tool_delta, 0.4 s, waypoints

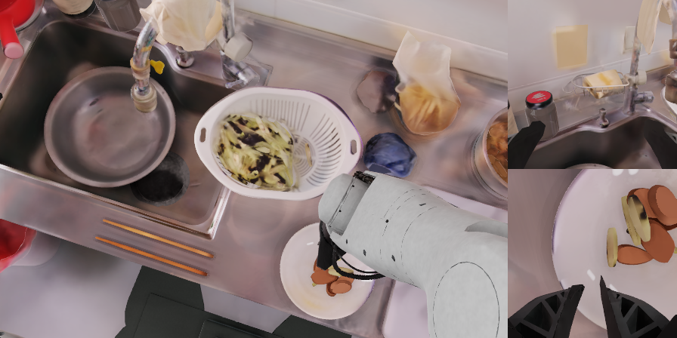R 151 852 119, 2 100 2, -50 3 -86, 19. L -440 656 344, 72 26 64, 66 1 -75, 82. Camera 937, 0 96 28, 100 0 0

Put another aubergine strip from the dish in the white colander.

R509522513498500498501
